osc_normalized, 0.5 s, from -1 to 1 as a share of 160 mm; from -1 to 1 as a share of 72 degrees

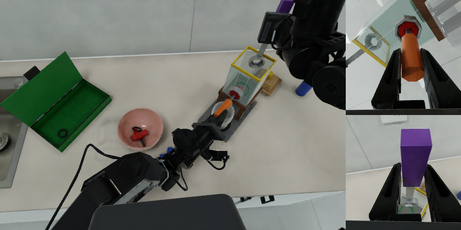R 489 -274 390, 92 -21 -33, -22 -97 0, 22. L 399 -175 138, 70 -71 0, 43 43 -79, 22. Camera 98 -2 722, 47 -4 -88, -9 -100 0

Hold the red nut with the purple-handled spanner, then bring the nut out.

[-0.008, 0.031, -0.357, 0.005, -0.004, -0.362, 1.00, 0.013, 0.003, 0.002, 0.190, -0.202, -0.007, 1.00]
